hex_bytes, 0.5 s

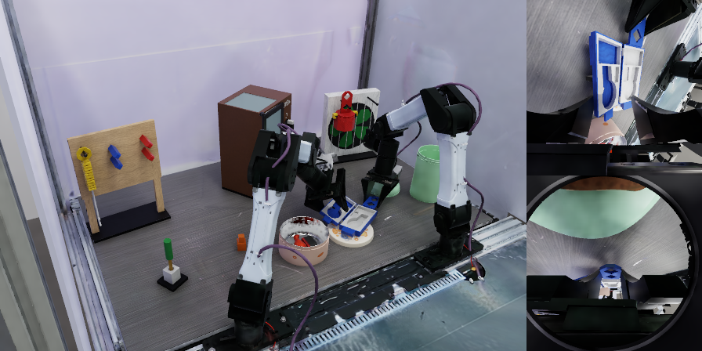R 343 824 1190, -15 96 -23, 84 0 -55, 38. L 210 794 1113, 63 74 22, 75 -51 -42, 69. Camera 853, 0 52 85, 100 0 0

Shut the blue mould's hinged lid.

8097F27FC7F68277FEFFF7DF8D37E0B1D81F9C6333
